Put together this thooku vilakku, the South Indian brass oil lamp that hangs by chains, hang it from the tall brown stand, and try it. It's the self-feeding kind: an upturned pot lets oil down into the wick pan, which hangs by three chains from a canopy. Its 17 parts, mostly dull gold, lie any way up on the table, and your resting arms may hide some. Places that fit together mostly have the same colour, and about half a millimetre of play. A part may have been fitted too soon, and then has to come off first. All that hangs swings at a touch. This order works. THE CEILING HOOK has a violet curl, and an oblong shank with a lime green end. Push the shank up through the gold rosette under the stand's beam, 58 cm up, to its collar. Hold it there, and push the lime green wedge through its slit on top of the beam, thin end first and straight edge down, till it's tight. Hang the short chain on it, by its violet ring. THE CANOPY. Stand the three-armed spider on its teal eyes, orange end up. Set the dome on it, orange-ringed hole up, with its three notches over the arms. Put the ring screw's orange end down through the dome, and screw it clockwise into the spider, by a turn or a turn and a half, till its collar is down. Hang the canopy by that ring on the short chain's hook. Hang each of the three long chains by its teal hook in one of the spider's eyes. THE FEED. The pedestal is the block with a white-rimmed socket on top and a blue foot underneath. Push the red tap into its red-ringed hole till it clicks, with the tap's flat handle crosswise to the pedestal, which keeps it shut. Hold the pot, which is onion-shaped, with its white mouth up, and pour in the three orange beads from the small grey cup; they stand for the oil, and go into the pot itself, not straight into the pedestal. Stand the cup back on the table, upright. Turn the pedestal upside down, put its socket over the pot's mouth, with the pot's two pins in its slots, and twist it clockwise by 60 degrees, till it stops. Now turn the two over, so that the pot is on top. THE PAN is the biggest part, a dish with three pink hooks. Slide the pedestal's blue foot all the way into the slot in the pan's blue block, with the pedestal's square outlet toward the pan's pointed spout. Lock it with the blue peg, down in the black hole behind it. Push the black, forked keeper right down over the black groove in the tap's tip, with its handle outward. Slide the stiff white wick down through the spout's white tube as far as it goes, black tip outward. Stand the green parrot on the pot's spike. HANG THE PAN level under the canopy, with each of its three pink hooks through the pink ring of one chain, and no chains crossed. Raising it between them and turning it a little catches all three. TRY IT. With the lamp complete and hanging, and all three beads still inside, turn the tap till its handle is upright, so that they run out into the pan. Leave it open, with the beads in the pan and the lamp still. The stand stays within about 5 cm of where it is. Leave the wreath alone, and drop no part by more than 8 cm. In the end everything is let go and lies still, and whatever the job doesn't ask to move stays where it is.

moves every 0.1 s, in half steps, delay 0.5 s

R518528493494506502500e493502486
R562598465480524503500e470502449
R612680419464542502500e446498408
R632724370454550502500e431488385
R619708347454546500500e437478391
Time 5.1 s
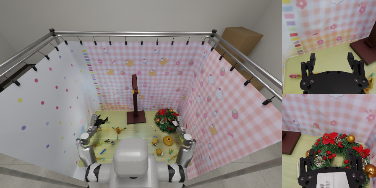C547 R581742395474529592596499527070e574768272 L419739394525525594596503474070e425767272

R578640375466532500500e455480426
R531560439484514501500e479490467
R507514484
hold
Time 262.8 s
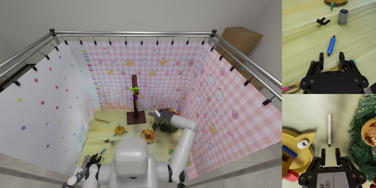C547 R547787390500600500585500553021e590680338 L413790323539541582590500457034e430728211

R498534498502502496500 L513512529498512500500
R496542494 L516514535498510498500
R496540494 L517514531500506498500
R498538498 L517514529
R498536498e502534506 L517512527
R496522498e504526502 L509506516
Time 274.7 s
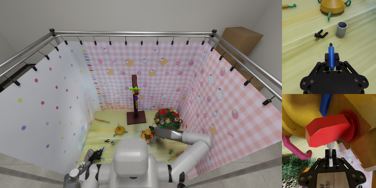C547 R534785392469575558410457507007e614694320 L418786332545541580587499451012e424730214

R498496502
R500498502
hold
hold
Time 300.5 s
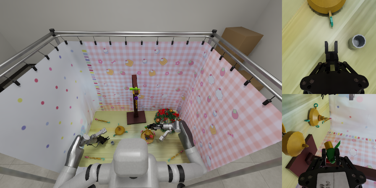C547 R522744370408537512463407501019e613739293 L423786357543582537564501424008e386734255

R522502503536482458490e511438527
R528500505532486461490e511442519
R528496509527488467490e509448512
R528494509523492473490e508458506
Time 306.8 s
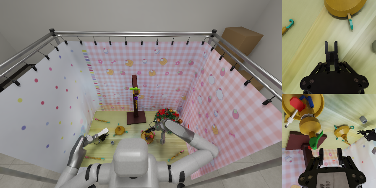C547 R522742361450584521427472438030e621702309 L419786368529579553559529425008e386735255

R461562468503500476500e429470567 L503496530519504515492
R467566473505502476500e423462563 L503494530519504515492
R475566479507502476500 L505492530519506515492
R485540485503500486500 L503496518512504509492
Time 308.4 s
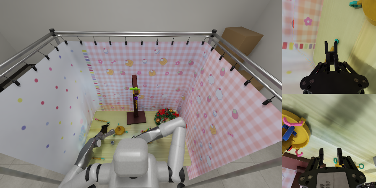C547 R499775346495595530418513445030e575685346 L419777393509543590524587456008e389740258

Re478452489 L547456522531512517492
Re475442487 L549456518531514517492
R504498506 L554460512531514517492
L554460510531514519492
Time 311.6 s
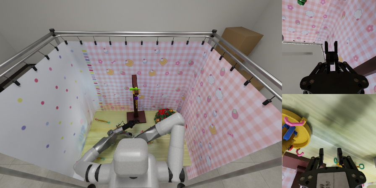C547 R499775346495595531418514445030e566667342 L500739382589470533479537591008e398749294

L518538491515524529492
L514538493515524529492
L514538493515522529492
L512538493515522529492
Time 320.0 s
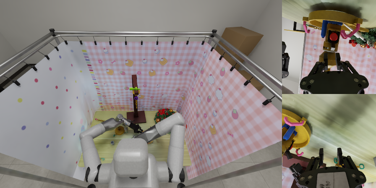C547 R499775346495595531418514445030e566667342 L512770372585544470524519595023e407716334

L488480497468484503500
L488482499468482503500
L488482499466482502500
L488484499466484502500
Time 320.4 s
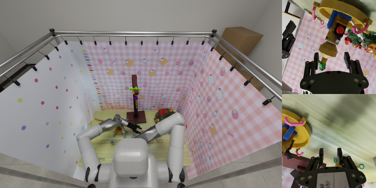C547 R499775346495595531418514445030e566667342 L509765371589537472511542590055e402716331

L490484500466484502500
L490484502466484502500
L492484502466486502500
L492486504466486502500
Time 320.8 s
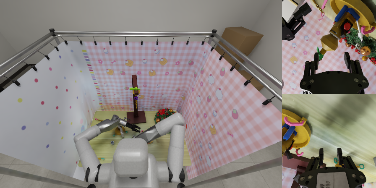C547 R499775346495595531418514445030e566667342 L507761371592531475499564577055e399716328

L492486504466486504500
L492488506466486504500
L494488506466484504500
L492490506466484504500
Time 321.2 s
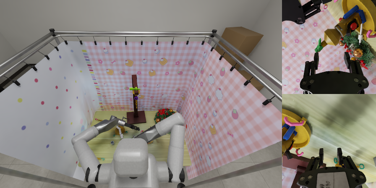C547 R499775346495595531418514445030e566667342 L505757372594527479490581558055e396716326

L492490504466486504500
L492492506468486507500
L490494506468486507500
L488494505466484506500
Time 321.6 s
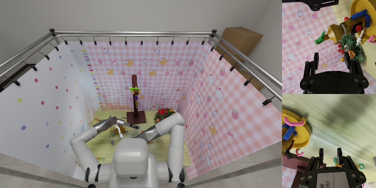C547 R499775346495595531418514445030e566667342 L503754373595524483482593533055e394715324

L488498507468484507500
L488498507468484507500
L490500508468484507500
L488502507470484507500
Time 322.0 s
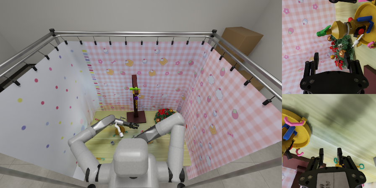C547 R499775346495595531418514445030e566667342 L502751375596524488477597506055e392713323

L488504505468482507500
L488504505468482507500
L490506504468482505500
L492508504470480503500
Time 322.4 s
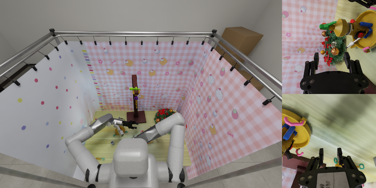C547 R499775346495595531418514445030e566667342 L500750376597525494474594478055e390708322

L490514500470480503500
L490514500468480503500
L486516499468478503500
L482518499470478503500e483508475
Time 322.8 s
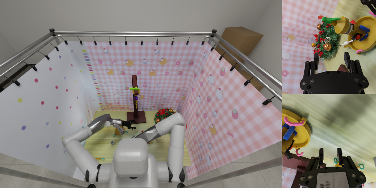C547 R499775346495595531418514445030e566667342 L498750378596528500476585453055e388703320

L462522500468482505500e481510471
L446524504466484504500
L435526511468482505500
L431528513468484505500
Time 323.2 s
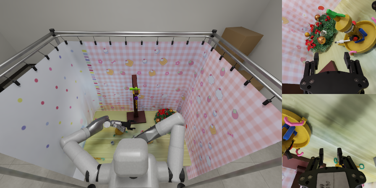C547 R499775346495595531418514445030e566667342 L496753379595530509484571431055e386702317

L454518508480490503500
L454518510482490505500
L442522507472488505500
L451518512480488503500
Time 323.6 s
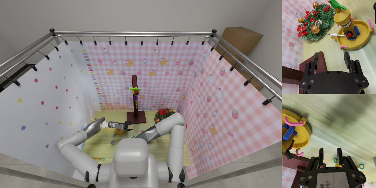C547 R499775346495595531418514445030e566667342 L488757379593536513492552415055e382702312

L452520510482490503500e495510488
L442526507474490505500
L447522512480488505500
L452526510484494503500
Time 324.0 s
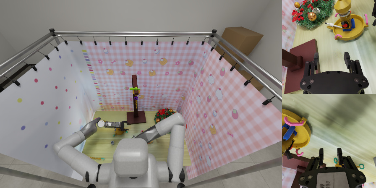C547 R499775346495595531418514445030e566667342 L477761380591540513498534406055e381702309

L444534508482496503500
L439542511482496503500
L462528506490498502500
L472528507494498502500
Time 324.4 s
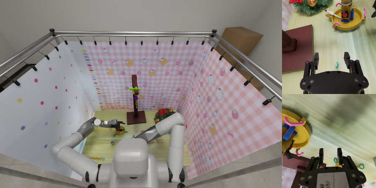C547 R499775346495595531418514445030e566667342 L467765382588545513505519402055e380703307

L474528503494500502500
L474530503494500504500
L480522503494502502500
L484518503
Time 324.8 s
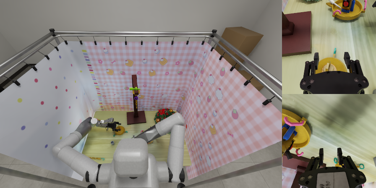C547 R499775346495595531418514445030e566667342 L456771383587548510507507401055e380704308

L486516503496500502500
L490514502
L492512502
L490514500498500500500
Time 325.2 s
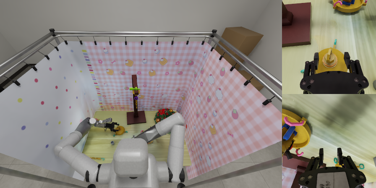C547 R499775346495595531418514445030e566667342 L451775384587549508507503400055e381705310

L490514500
L492512500496500500500
L498506500
L500504500
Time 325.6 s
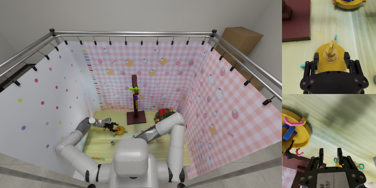C547 R499775346495595531418514445030e566667342 L448778385586550506507501400055e382706311

hold
hold
hold
L516512501500502502493
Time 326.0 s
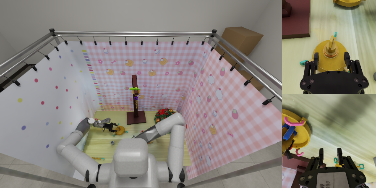C547 R499775346495595531418514445030e566667342 L446779385587550506507500400055e383707312

L530522501502502502493
L536522502502502500495
L532520499
L520512499
L508504498
L500500500500500500475
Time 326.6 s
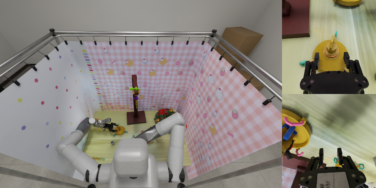C547 R499775346495595531418514445030e566667342 L448781385586550506506500400051e384707313

L500500500500500500475
L500504498500500502482
L498506498500500502488
L498506498498500502488
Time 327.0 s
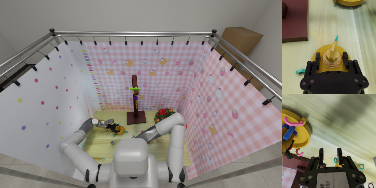C547 R499775346495595531418514445030e566667342 L453784385586550505506500400049e385709315

L496506498498500502488
L496472498
L496436498
L500442502
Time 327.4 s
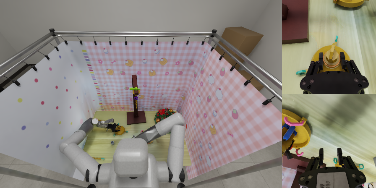C547 R499775346495595531418514445030e566667342 L453783385587550505506501400036e385708315

L502468506
L502492502
L500494504
L500494504
L500494504
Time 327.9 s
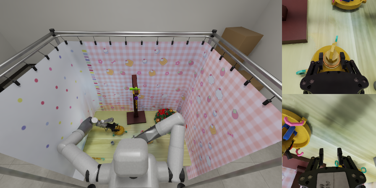C547 R499775346495595531418514445030e566667342 L453778384586551504506499400036e384706313

L502494504
L502496502
hold
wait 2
R514476511500498506500
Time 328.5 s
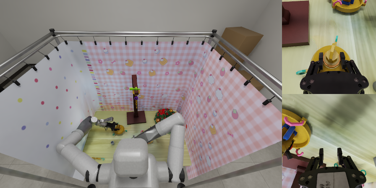C547 R499775346495595531418514445030e567667342 L453776385586551505506499400036e383705313

R529454521500494510500 L500498500
R539440534501496514500
R541440532503496514500
R541440532503496514500
R541442530501496514500
R546428538501496516500 L526460499500494500490
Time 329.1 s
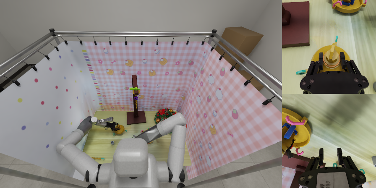C547 R501772347492595530419512442030e571666340 L453775385586551505506500400036e383705313

R550416542501494520500 L554420496502490500490
R548408550503494524500e604550417 L570396493504492498490
R546404552503494524500e587558424 L570396493502492498490
R540404554503494526500 L568398493502490498490
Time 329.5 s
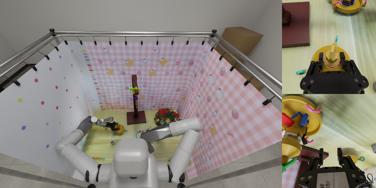C547 R508761352482594530422505438030e591663329 L453775385586550505506500400036e383704312

R536404556503492528500 L568398493504490500490
R531404557503492528500 L568398491502492500490
R529404559503492528500 L570396493502492498490e500494502
R523404559503490528500 L570398495504490498490e504498508
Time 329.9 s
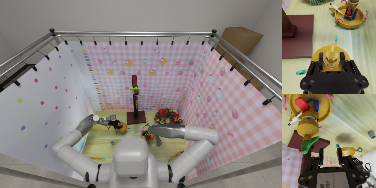C547 R517745359468590528427495432030e610668314 L463761385586551511513499401036e380700308

R519406561503490528500 L572398491504492498490
R509406560501488530500e489490514 L573402489502492500490
R499408562501488530500e481476523 L572398493504492500490
R487412563503488528500 L572398491504492500490
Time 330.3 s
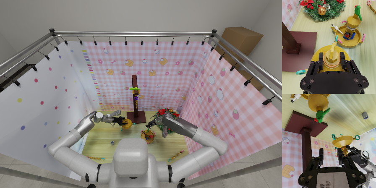C547 R523725370450582526435484425030e618676306 L477741384584550519522499402036e379695306

R475416565503486530500 L570398491504492500490e532484549
R476440549501488522500 L544438494e521496533
R483466533499494512500 L518478497
R487476521500496510500 L500506502
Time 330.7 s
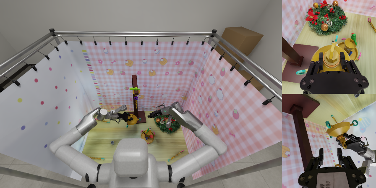C547 R525706381431569520448472419030e618678308 L491721383583550526530499405036e381693309

R489482518502496508500e486482509 L500504502
R491486514502498506500e486480505 L500504502
R496490510
R496490510500498504500
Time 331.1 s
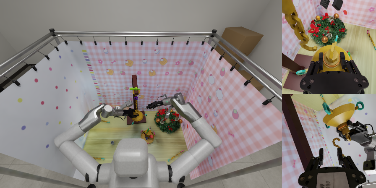C547 R521691391418556514461465415030e612674316 L501705381582549530534501406036e385689316

R496490508
R496494510500498502500
R494494508500498504500
R496496508
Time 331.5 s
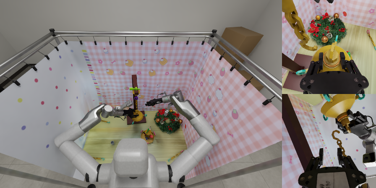C547 R519688394415551513465464414030e609671318 L501705382582549530534501406036e385689316

R498498504e494490500
Re496490498
hold
hold
